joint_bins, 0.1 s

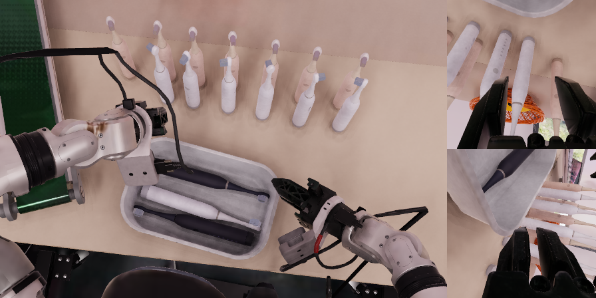R joints -35 -69 56 5 -41 -34 -15, 275 -91 97, 42 81 -40, 19 36 91, 8. L joints -106 67 -107 -12 23 -7 -48, 336 124 147, 48 -5 -87, -21 96 -17, 39. Camera 71 -41 972, 27 5 -96, 18 -98 0

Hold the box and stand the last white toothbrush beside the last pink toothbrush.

128 128 128 128 128 128 128 25 129 118 131 124 120 146 115 118
